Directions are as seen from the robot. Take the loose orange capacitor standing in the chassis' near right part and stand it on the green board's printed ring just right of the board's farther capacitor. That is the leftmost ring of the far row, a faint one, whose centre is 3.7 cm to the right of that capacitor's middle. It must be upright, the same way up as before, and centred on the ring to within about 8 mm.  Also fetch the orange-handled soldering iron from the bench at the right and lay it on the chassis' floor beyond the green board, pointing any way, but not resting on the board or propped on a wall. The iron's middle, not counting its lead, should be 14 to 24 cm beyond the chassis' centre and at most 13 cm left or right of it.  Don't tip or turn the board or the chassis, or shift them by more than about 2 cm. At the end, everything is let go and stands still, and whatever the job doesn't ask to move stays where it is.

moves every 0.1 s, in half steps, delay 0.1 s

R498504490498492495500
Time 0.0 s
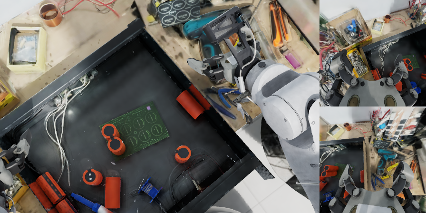C577 R524677325452555568582502557121e589675220 L418675275478557579596497528121e461671159

R494510479498484490500
R493512470497476483493
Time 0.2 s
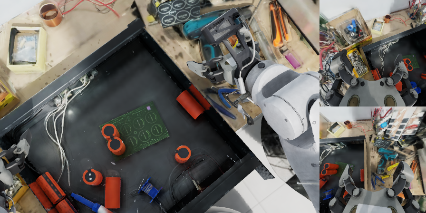C577 R524678323451557566580500560121e590675220 L418675275478557579596497528121e461671159

R493516461494472479493
R492514463496470480491
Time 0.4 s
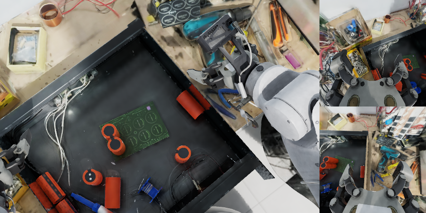C577 R523680320449562560574497567117e592674221 L418675275478557579596497528121e461671159

R490514462497468479495
R491516460495468478493
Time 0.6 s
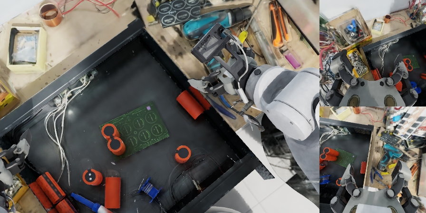C577 R522682315447567552565493575112e595673224 L418675275478557579596497528121e461671159

R490514462497468479495e544480546
R492514463497470479493e550474553
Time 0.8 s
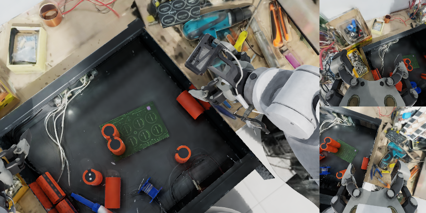C577 R520683311446572545555490583108e598672227 L418675275478557579596497528121e461671159

R496516462496468476495
R493516463495468478493
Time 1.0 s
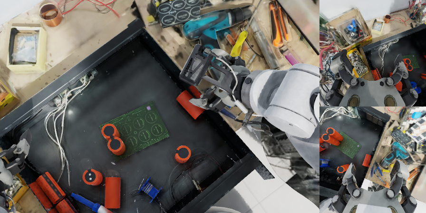C577 R520685306447576537545487589104e603670232 L418675275478557579596497528121e461671159

R491516464497470479495e534470559
R490516462497468479493e536462567
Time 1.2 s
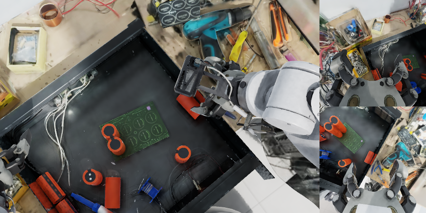C577 R518687302449581530533486593100e605668237 L418675275478557579596497528121e461671159

R498518463496466476495
R497518465495468478493
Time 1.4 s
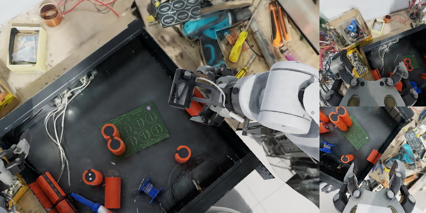C577 R518689297453585522521486597096e608664243 L418675275478557579596497528121e461671159

R491516464497470479495e513458569
R492516463497470479493e520440586
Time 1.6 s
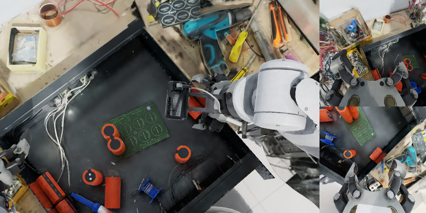C577 R517691293457589515508487599092e608662248 L418675275478557579596497528121e461671159

R498518468498468477495
R497516470498468477492
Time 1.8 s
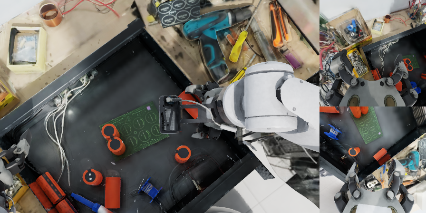C577 R516693288463592509496489599088e609656256 L418675275478557579596497528121e461671159

R494516466496468476494e487436581
R495516469498468477493e479434579
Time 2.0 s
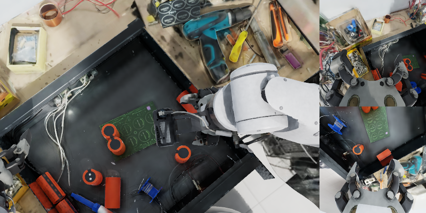C577 R515695282471596501480493598083e608650265 L418675275478557579596497528121e461671159

R495514473500468478495
R494520471499476484494
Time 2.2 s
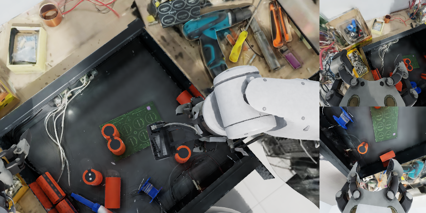C577 R515697280477597498471495596080e606646270 L418675275478557579596497528121e461671159

R490524471499484488500
R492526471498488490500e476486522
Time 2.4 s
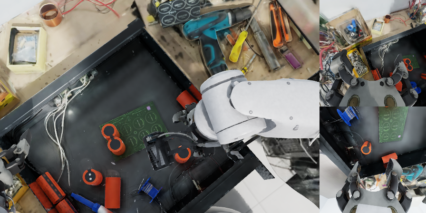C577 R514699277483598496464497593076e603643274 L418675275478557579596497528121e461671159

R493520479499490493500e481482522
R495512488500492496500
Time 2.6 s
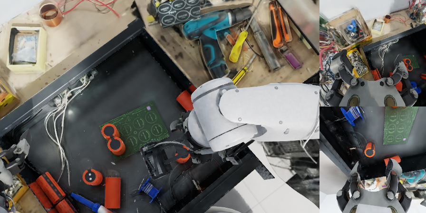C577 R513701274486599495460499592075e601642276 L418675275478557579596497528121e461671159

R495510491
R497512492
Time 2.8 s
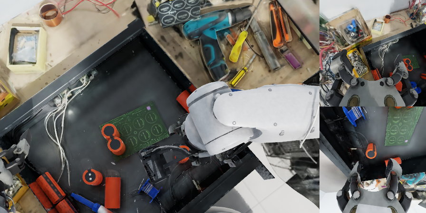C577 R513703273487599494458500591075e599641277 L418675275478557579596497528121e461671159

R498514490e497474516
R499514488e496468522
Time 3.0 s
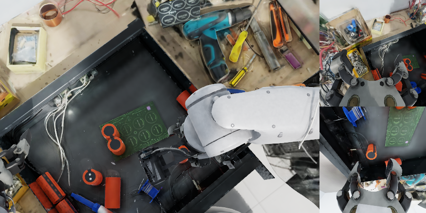C577 R512704271487599494458500591075e599641277 L418675275478557579596497528121e461671159

R503510499
R499510497
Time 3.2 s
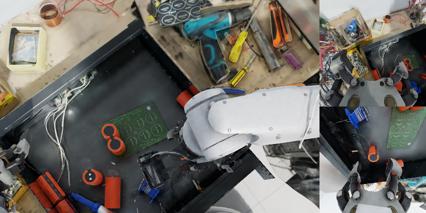C577 R512705270487599494458500591075e598638279 L418675275478557579596497528121e461671159

R499508497e494480513
R497506496e494478513
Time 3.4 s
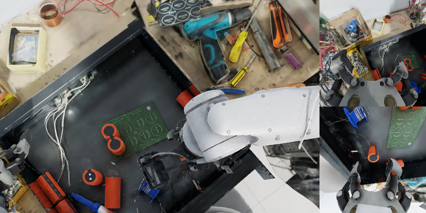C577 R512706270487599494458500591075e598637280 L418675275478557579596497528121e461671159

R502500505
hold
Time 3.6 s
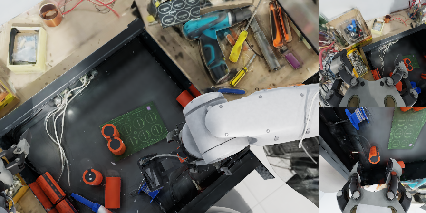C577 R512706270487599494458500591075e598636281 L418675275478557579596497528121e461671159

hold
hold
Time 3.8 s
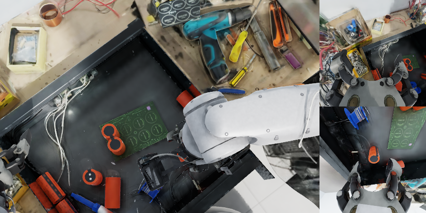C577 R512706270487599494458500591075e598635281 L418675275478557579596497528121e461671159

R500516500498500499492
R499528502498500499492
R500532500500500500495
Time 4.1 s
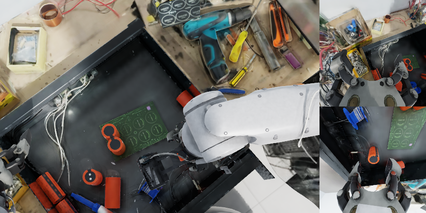C577 R512709271488599494458500591069e598636281 L418675275478557579596497528121e461671159

R500526496e492492507
R500522496498498499494e490486511
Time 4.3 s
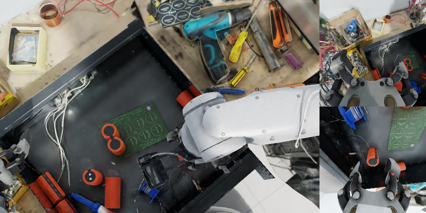C577 R512711270487599494458500591068e597636281 L418675275478557579596497528121e461671159

R499516502501498498494
R497514501
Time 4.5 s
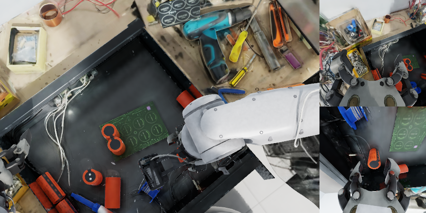C577 R512713270487599494458501591065e597635282 L418675275478557579596497528121e461671159

R498514499
R498516499
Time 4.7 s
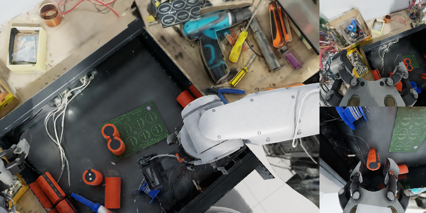C577 R512714270487599494457500590063e596635282 L418675275478557579596497528121e461671159

R499514497e492492507
R499508497e494490508
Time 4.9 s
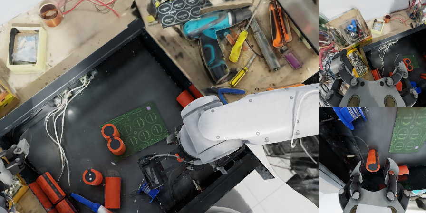C577 R512716270487599494458500591063e596635282 L418675275478557579596497528121e461671159

hold
hold
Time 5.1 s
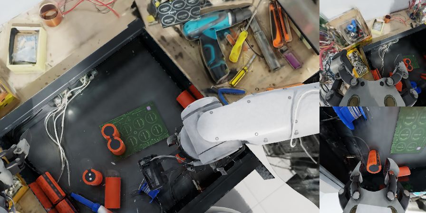C577 R512716270488599494457500590063e595634282 L418675275478557579596497528121e461671159

hold
hold
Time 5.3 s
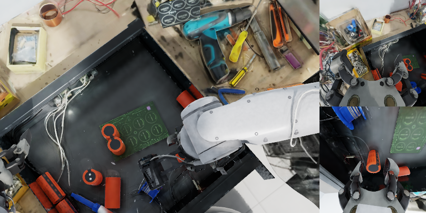C577 R512716270488599494457500590063e595634282 L418675275478557579596497528121e461671159

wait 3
R500500500500500500460
R500500500500500500460
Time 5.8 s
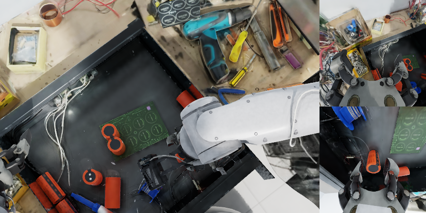C577 R512716270488599494457500590057e595634282 L418675275478557579596497528121e461671159

R500500500500500500460
R500500500500500500464
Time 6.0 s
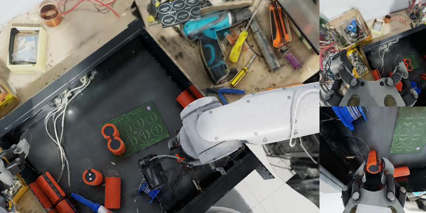C577 R512716270488599494457500590037e595634282 L418675275478557579596497528121e461671159

R500500500500500500464
R500500500500500500464
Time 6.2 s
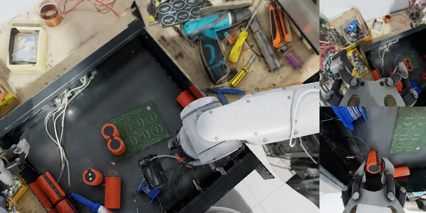C577 R512716270488599494457500590037e595634282 L418675275478557579596497528121e461671159

R500486500
R500470500
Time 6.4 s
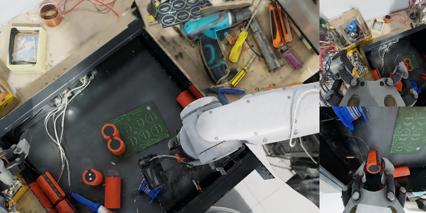C577 R512716270488599494457501590037e595634283 L418675275478557579596497528121e461671159

R499476502
R498490504
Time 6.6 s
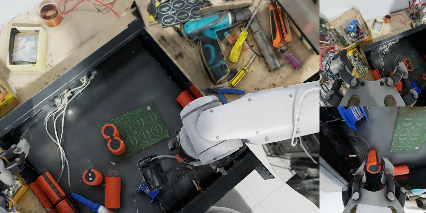C577 R512714270488599493457501590037e595633283 L418675275478557579596497528121e461671159

hold
hold
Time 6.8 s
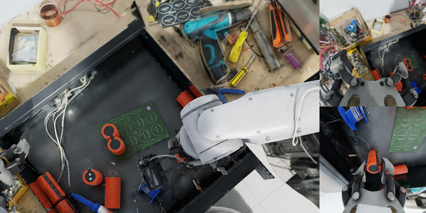C577 R512713270488599494457501590037e595633283 L418675275478557579596497528121e461671159

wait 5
R480500510
R460498518
R440496526
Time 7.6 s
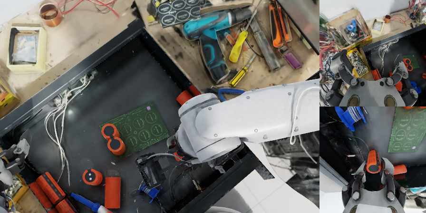C577 R510713271488599494458501591037e593633283 L418675275478557579596497528121e461671159

R432496529
R438498526
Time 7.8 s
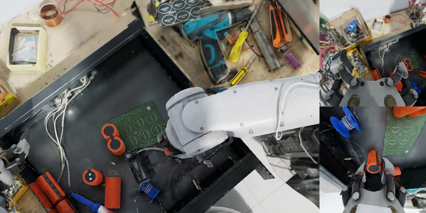C577 R504713274488599494458501591037e588634284 L418675275478557579596497528121e461671159

R439498524e438486512
R435498528e434482512
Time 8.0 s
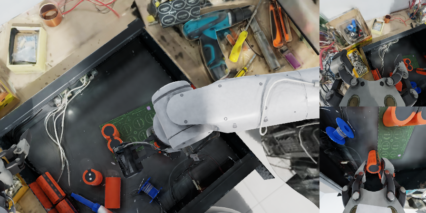C577 R498713277488599494458501591037e582633285 L418675275478557579596497528121e461671159

R439498530
R447500525
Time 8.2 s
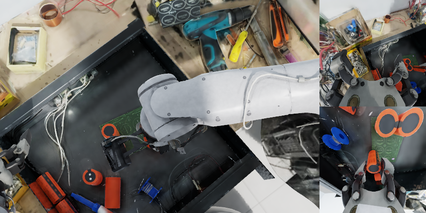C577 R492712280488599494458500591037e576632286 L418675275478557579596497528121e461671159

R458502522
R465500521
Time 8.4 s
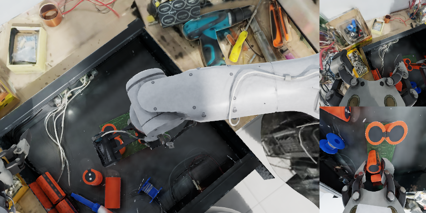C577 R488713282488599494457500590037e572632286 L418675275478557579596497528121e461671159

R470500516
R474500512e474486503
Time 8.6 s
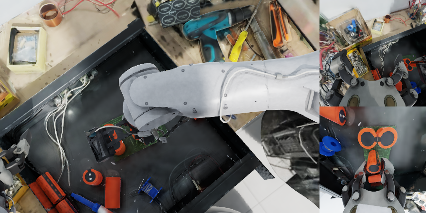C577 R484713285488599494457500590037e568631286 L418675275478557579596497528121e461671159

R483498507e480484504
R491500509
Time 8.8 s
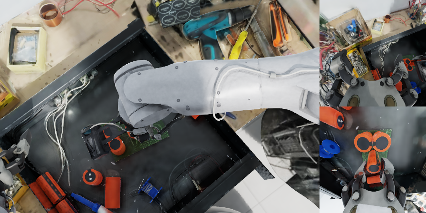C577 R482713286488599494458500591037e566630286 L418675275478557579596497528121e461671159

R489502508
R488502507
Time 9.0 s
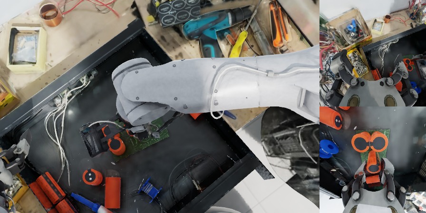C577 R482713287488599494458500591037e565630286 L418675275478557579596497528121e461671159

R488502507
R487502509
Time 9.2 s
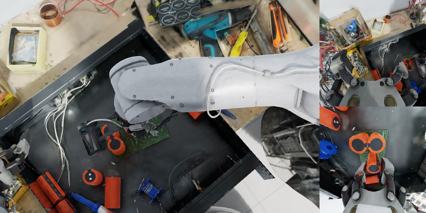C577 R481713288488599494457500591037e564630286 L418675275478557579596497528121e461671159

R490500506
R493500501
